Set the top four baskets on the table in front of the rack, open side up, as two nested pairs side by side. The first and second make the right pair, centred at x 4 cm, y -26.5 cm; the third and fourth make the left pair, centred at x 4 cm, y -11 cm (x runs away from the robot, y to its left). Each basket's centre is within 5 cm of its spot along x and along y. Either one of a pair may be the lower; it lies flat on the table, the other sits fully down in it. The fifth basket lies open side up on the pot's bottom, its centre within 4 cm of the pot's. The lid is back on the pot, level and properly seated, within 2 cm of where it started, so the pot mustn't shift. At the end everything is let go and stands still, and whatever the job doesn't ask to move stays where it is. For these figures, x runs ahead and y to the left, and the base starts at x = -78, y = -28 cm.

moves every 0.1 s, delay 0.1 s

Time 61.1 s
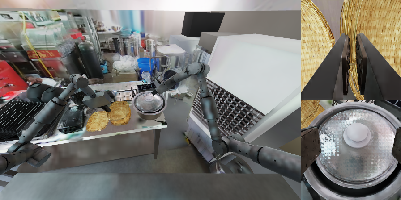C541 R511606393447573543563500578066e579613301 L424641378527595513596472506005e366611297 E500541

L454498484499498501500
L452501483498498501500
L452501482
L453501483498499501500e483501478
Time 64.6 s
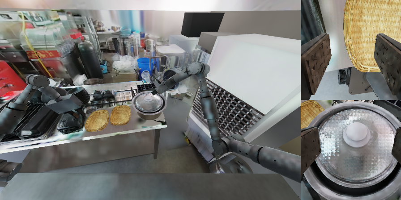C541 R511606393447573543563500578066e579613301 L383636364525596509596474511045e347609281 E500541

L489457497500500501520
L492467498500500500514
L495478498501500500509
L498489499
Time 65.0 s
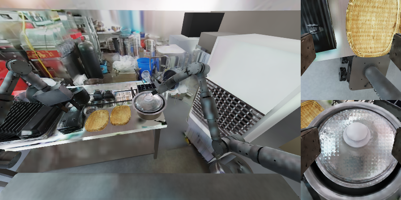C541 R511606393447573543563500578066e579613301 L379620362525596510596474511076e344603286 E500541

L499497500e503502503
Le504503503
hold
hold
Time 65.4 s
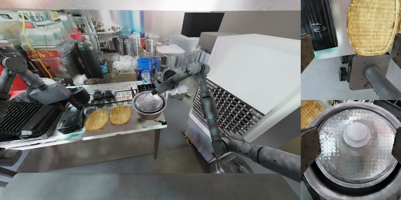C541 R511606393447573543563500578066e579613301 L378617362525596511596474512077e344603287 E500541

hold
hold
hold
hold
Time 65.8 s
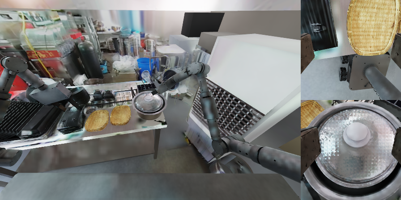C541 R511606393447573543563500578066e579613301 L378617362525596511596474512077e344603287 E500541

hold
hold
hold
hold
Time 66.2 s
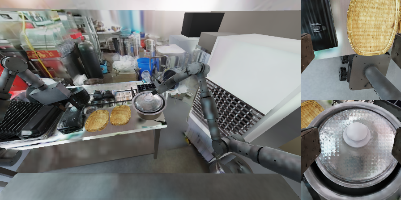C541 R511606393447573543563500578066e579613301 L378617362525596511596474512077e344603287 E500541

hold
hold
hold
hold
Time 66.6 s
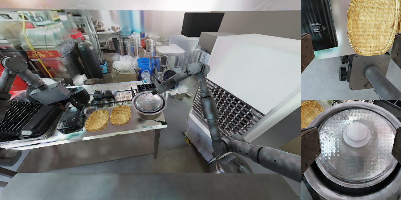C541 R511606393447573543563500578066e579613301 L378617362525596511596474512077e344603287 E500541

done
